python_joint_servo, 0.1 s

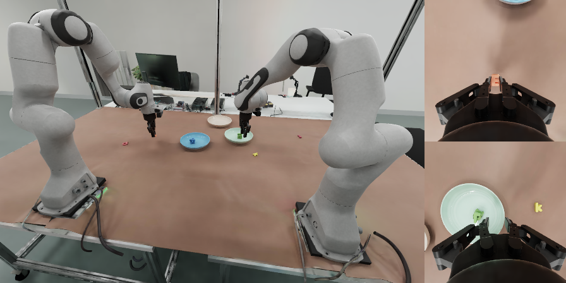R joints 24 32 6 -111 -5 142 56, 538 -218 78, 0 -1 -100, -93 -37 1, 40. L joints -16 17 -2 -140 1 157 11, 461 372 63, 0 -1 -100, -97 -26 0, 18. Camera -470 -168 625, 84 13 -53, 16 -99 0
right.servo_j([0.425, 0.556, 0.103, -1.939, -0.093, 2.481, 0.986])
right.gripper.move(0.040)
left.servo_j([-0.278, 0.296, -0.035, -2.447, 0.012, 2.746, 0.200])
left.gripper.move(0.018)

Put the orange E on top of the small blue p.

right.servo_j([0.412, 0.513, 0.113, -2.028, -0.094, 2.533, 0.952])
left.servo_j([-0.332, 0.313, -0.042, -2.402, 0.026, 2.715, 0.125])
left.gripper.move(0.000)
